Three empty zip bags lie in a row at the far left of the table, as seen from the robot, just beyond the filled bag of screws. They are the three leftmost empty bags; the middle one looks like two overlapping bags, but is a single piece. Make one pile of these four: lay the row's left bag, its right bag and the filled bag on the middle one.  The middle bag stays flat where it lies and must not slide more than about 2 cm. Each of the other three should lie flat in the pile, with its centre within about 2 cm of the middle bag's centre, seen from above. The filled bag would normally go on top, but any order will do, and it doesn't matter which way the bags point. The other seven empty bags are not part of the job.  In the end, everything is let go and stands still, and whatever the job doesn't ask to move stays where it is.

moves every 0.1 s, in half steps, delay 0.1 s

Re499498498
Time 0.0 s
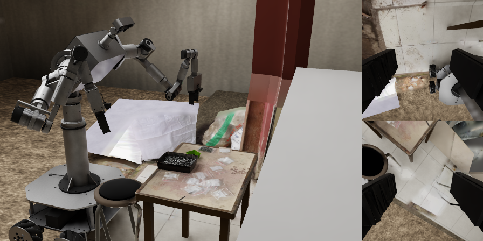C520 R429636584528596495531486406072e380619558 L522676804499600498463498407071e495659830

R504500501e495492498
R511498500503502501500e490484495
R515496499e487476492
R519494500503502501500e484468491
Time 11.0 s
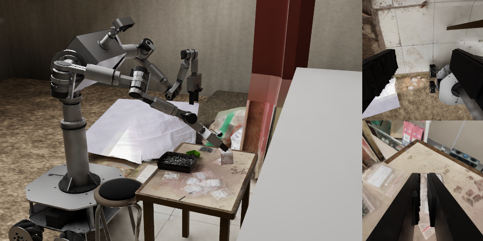C520 R559699680570566526535500406009e454609631 L522676804499600498463498407072e495659830

R493520515
R493522515
R495522515
R494522513
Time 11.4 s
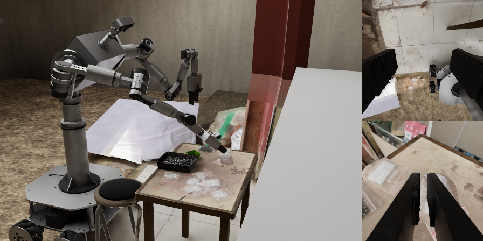C520 R558702683570566526535499406009e454611634 L522676804499600498463498407072e495659830

R494522513
R496514508
R496512506
R497514510
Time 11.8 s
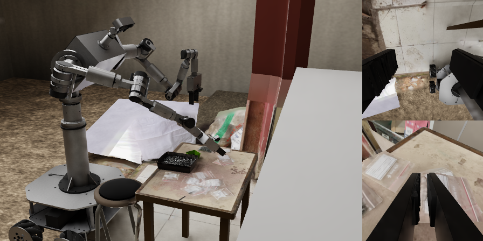C520 R557707685570566526535499406009e453615637 L522676804499600498463498407072e495659830

R496514508
R497508503501500502514
R500502500501500502513
hold
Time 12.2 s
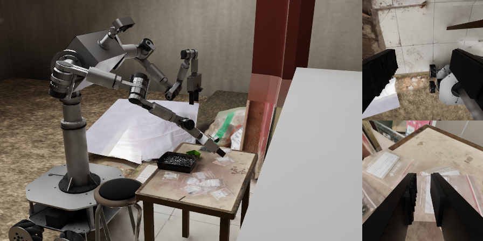C520 R557709687570567526535500406020e453617638 L522676804499600498463498407072e495659830

hold
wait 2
R500488500
R500478500
R503472501499498498540
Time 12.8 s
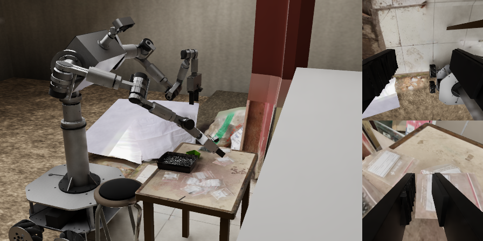C520 R556708687569567526535500406022e453616638 L522676804499600498463498407072e495659830

R504470499499500498540
R502472499500500500525
R501472497500498500511
R500484500
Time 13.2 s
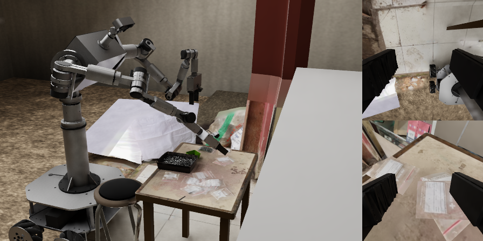C520 R556702687570567527536500407071e454610637 L522676804499600498463498407072e495659830

R500496500
hold
hold
R499498496498502501500e501492502
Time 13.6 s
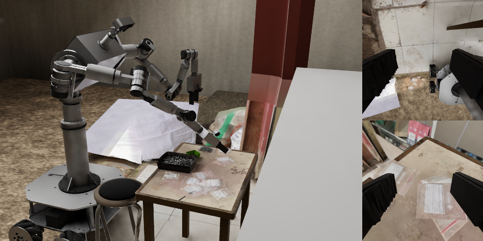C520 R557700687570566527536500407072e455608636 L522676804499600498463498407072e495659830

R489498487498502505500e502480495
R477496472498502507500e503468478
R467494457498506511500e502456465
R457488445495506515500e500446458
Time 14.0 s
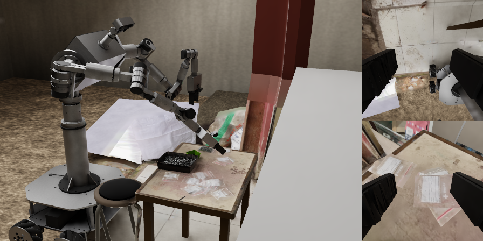C520 R552701683567570524533501406072e455602633 L522676804499600498463498407072e495659830

R449478435494510513500e497436450
R444472427496512512500e490430444
R440466428495510510500e485430442
R437458431497512510500e480430444
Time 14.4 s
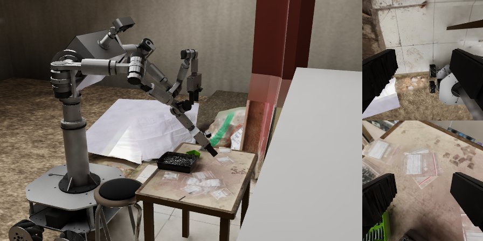C520 R540697668560578517526501403072e454589622 L522676804499600498463498407072e495659830

R441456432498512505500e476434445
R445456441499510503500e473442448
R451458452498510501500e473450454
R460462461500510500500e474460463
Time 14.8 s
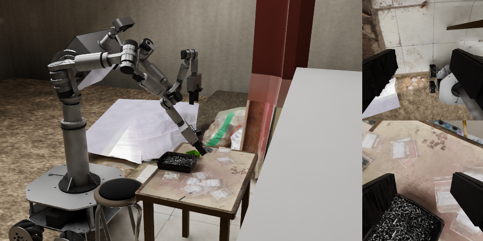C520 R528690656558581511518500402072e449577611 L522676804499600498463498407072e495659830

R470472475e479472471
R482484485499502498500e488484483
R494494494e496494495
hold
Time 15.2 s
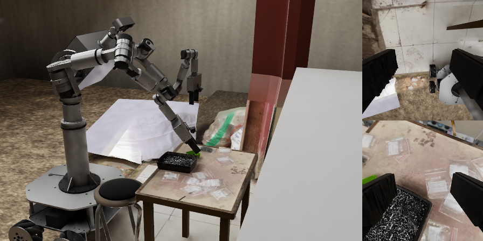C520 R521684649558581507513500401072e445571605 L522676804499600498463498407072e495659830

hold
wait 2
L502502495e499500498
L509506478499496498500e502498493
L518512455501492496500e503496486
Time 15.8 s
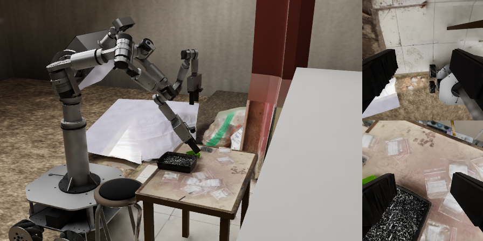C520 R521684649559581507513499401072e445571605 L523676803500600498464498407072e495659830

L524520438502490495500e505494479
L531526421502488493500e508494474
L536534406502488489500e508492469
L539540397503486484500e508490463
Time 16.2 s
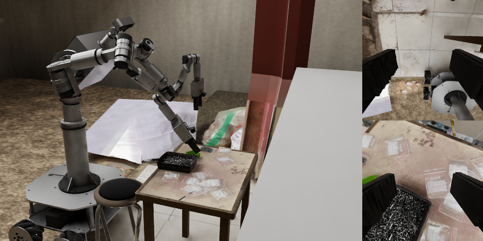C520 R521684649559581507513499401072e445571605 L529681787505600499472500404072e496658825

L543544389503486478500e507490459
L545548384501486474500e507488455
L545550384501488472500e506486453
L548548385499492468500e505484449
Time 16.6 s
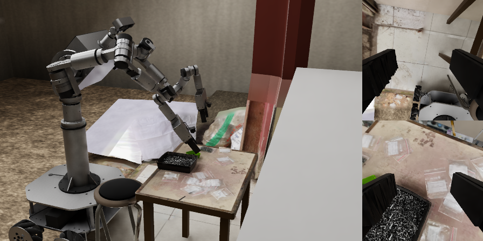C520 R521684649559581507513499401072e445571605 L538690765520598500483504402072e498656817

L548542385498496465500e503484450
L544538386495500462500e501484449
L544532391494504460500e498484452
L539524395493508464500e498484452
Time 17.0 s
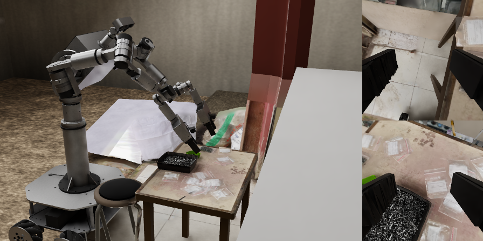C520 R521684649559581507513499401072e445571605 L550700736549587497488504401072e498652806

L534514400492512467500e496484455
L527508410490514467500e495486462
L516506415492516471500e494488466
L513502429494516477500e495488468
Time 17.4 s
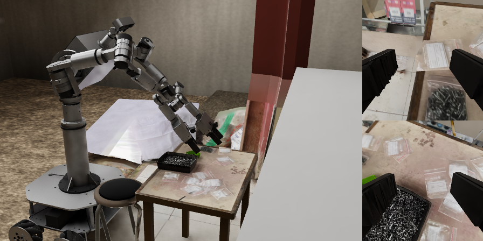C520 R521684649559581507513499401072e445571605 L557703715568572486480500402072e497649797

L509502443496514482500e496490476
L507500459498510488500e495492481
L503500478497506492500e498496490
L502498493e499498498
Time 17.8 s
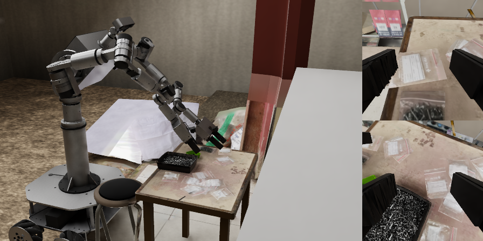C520 R521684649559581507513499401072e445571605 L559704703575562477471500404072e496647792

hold
hold
hold
hold
L504504492500498500460
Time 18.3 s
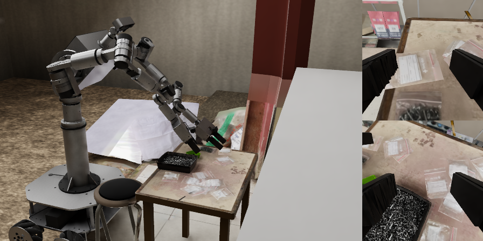C520 R521684649559581507513499401072e445571605 L558704703575562476470499404072e496647791

L510508486500498500460
L513506483500498500487
L513506483500496500500
L511508483
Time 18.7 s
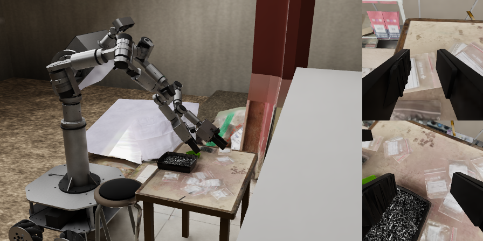C520 R521684649559581507513499401072e445571605 L561705700576561478472500404034e494646787

L512510485500496500500
L507516491
L501520491
L502522495
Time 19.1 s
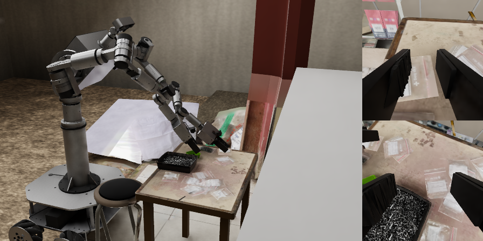C520 R521684649559581507513499401072e445571605 L564707697576561479474499403033e491645782

L503520497
L501512497
L500508500
L500510500
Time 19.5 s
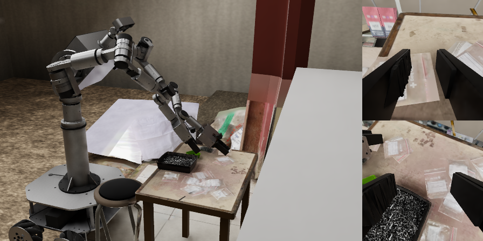C520 R521684649559581507513499401072e445571605 L564711697576561479474499403033e489645780

L500506500500498500467
L497500499500498500467
L497500499500500500492
L500500500500500500492
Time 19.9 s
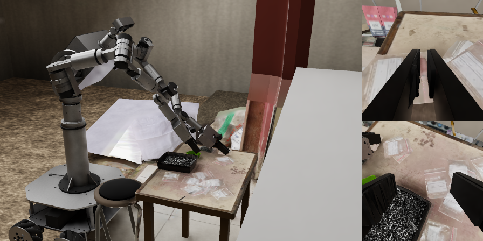C520 R521684649559581507513499401072e445571605 L564712697577561480475500403009e488646779

L500500500500500500492
L500490500
L501478502
L500474500
L501472497
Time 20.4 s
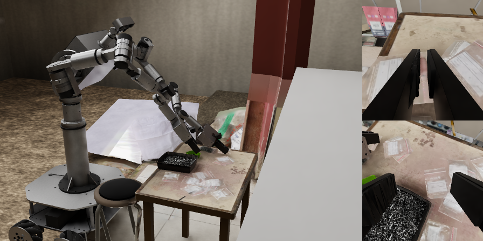C520 R521684649559581507513499401072e445571605 L563709697576561480475499403009e489645780

L502472499
L500474500
L500486500
L500496500
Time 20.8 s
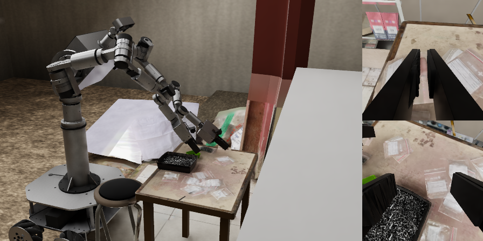C520 R521684649559581507513499401072e445571605 L563704696576561480475499403009e492644781

hold
hold
hold
L506490498500506500492
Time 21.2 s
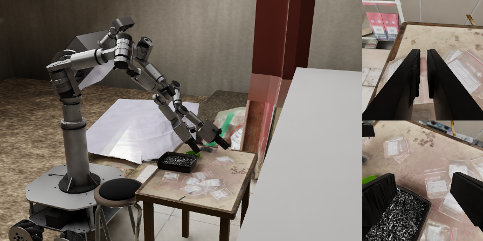C520 R521684649559581507513499401072e445571605 L563704697576561480475499403009e492644782

L512480498500510500492
L516476498500510500492
L515476499500512500492
L515476499500512500492
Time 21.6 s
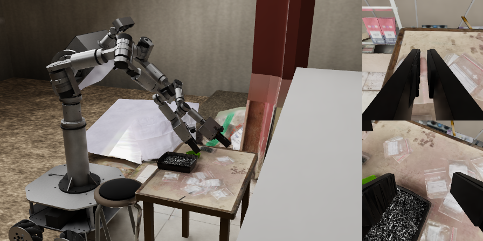C520 R521684649559581507513499401072e445571605 L565700696575562474468500405009e496643785

L515478501500512500492
L515476499500512500492
L515476499500510500492
L515476499500510500492
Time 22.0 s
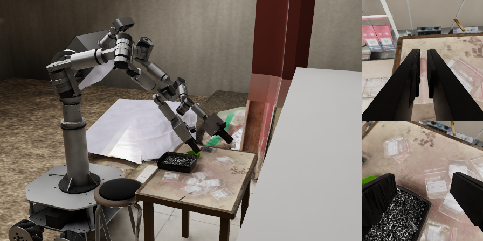C520 R521684649559581507513499401072e445571605 L568696696572562468460500408009e500641790

L515478499500510500492
L514476497500510500492
L514476497500512500492
L513476495500512500492
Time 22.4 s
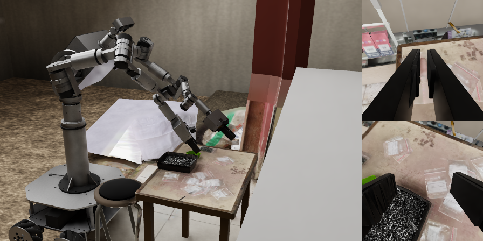C520 R521684649559581507513499401072e445571605 L571691695569562463452500412009e504639794

L513476495500510500492
L509478488499510498492
L505482483499512498492
L495494481500512500493
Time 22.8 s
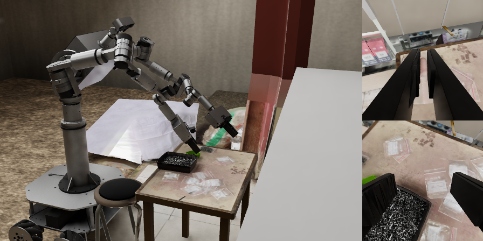C520 R521684649559581507513499401072e445571605 L573686693566561456445500417008e507636796

L489504481500510500493
L486508479500512500493
L485510482500512500493
L486510484500510500493
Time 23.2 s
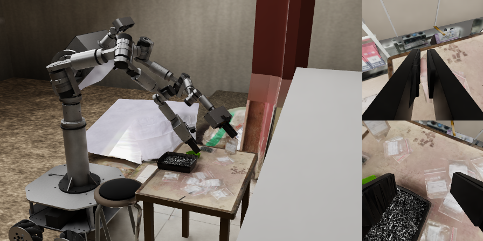C520 R521684649559581507513499401072e445571605 L571685688561561449436499423008e507636796

L485512482500512500493
L487512481500506500493
L485512482
L482512481
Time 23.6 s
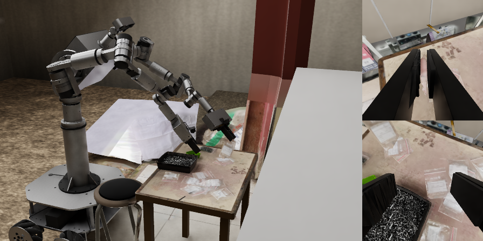C520 R521684649559581507513499401072e445571605 L568688684558561446432499427008e506636795

L485512482
L485512482
L484514480
L485514482
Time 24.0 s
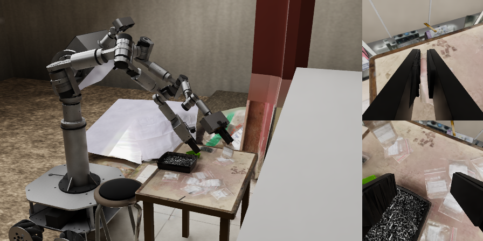C520 R521684649559581507513499401072e445571605 L565690680558561446432500427008e504637791

L485514482
L485514482
L485514482
L486516484
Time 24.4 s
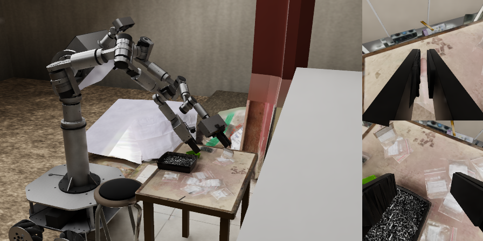C520 R521684649559581507513499401072e445571605 L562693676558561446432500427008e501638787

L486518484
L488518483
L488520485
L486520486
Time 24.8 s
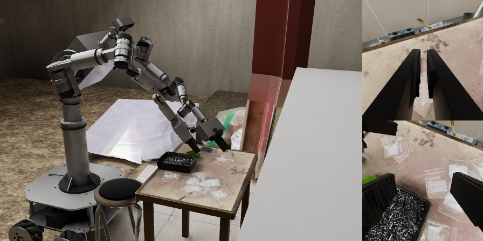C520 R521684649559581507513499401072e445571605 L559697673558561446432499427008e498639783

L487520488
L489522487
L489522487
L490522489
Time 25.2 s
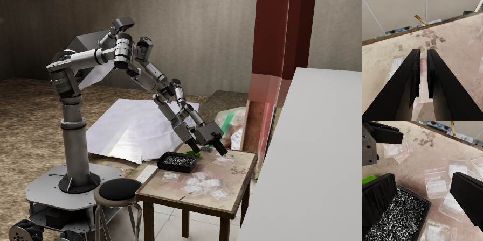C520 R521684649559581507513499401072e445571605 L557702670558561446432499427008e493640779

L490522491
L494514494
L495512493
L495514493
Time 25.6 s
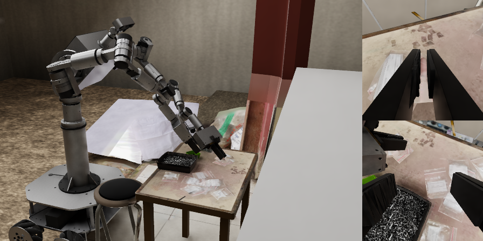C520 R521684649559581507513499401072e445571605 L555706668558561446432500427008e489641775

L494514494
L497508497500500500514
L498502501500500500513
hold
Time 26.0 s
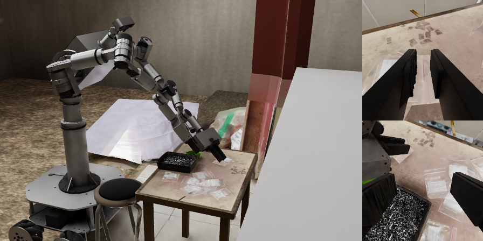C520 R521684649559581507513499401072e445571605 L554708667558561446432500427018e486641773

hold
hold
hold
L502488499
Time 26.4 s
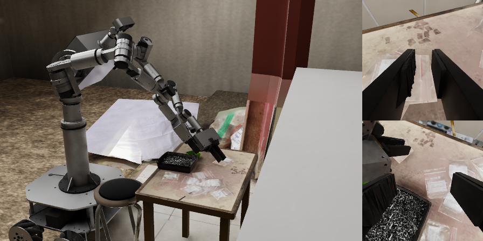C520 R521684649559581507513499401072e445571605 L554708667558561446432499427021e486641773

L500476500
L500474500500500500540
L499474498500502500540
L502472499500500500525
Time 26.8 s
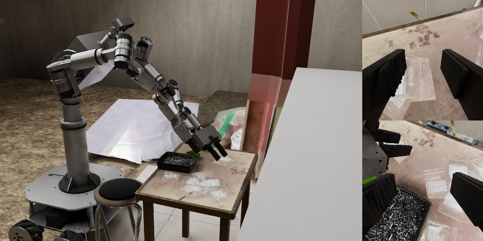C520 R521684649559581507513499401072e445571605 L553704667557561446432499427054e489640775

L500472500500500500511
L499484498
hold
hold
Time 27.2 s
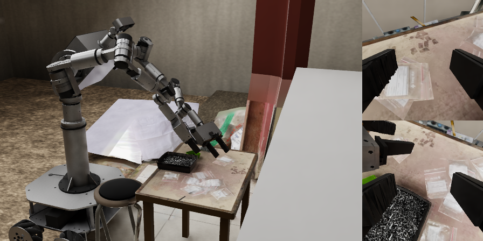C520 R521684649559581507513499401072e445571605 L554699667558561446432499427072e492639776

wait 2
L499502504e503500503
L495502515501494504500e510500511
L489504529502488506500e518498519
L481506543500486506500e528498530
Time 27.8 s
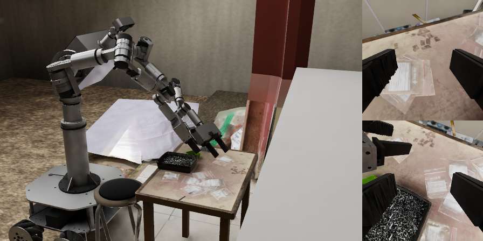C520 R521684649559581507513499401072e445571605 L553700669558562447433499426072e493639777

L475508560503484508500e534498541
L472510576505482509500e535496545
L470512587505478507500e536494547
L466512595505478507500e534494547
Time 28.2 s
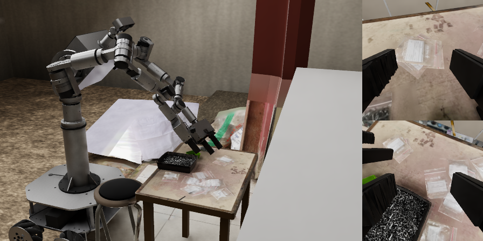C520 R521684649559581507513499401072e445571605 L548702681560567456443497418072e499638785

L464510600506480506500e531494550
L464506596504482505500e527492546
L472504587503486503500e523492541
L480502569504488501500e515494531
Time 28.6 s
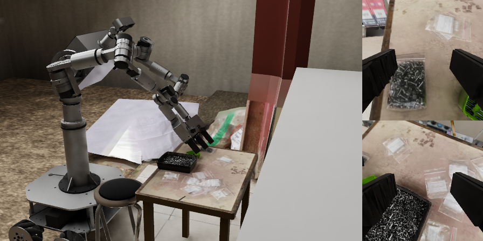C520 R521684649559581507513499401072e445571605 L539704705563571470459498409072e506637796

L489500540502492499500e507498514
L496500512e503500508
hold
hold
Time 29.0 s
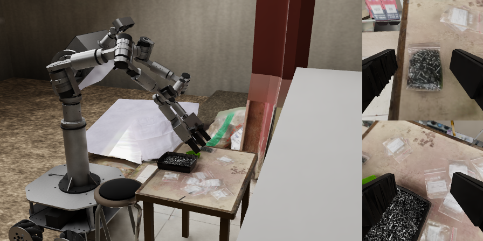C520 R521684649559581507513499401072e445571605 L537704712565572474463500407072e508636799

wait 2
L505508496
L512516493
L513518495500498500500
L509520495
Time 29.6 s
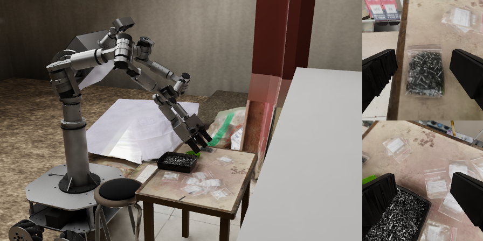C520 R521684649559581507513499401072e445571605 L540706712565572475464500407072e508637799

L504522499
L500522500
L500514500
L500508500
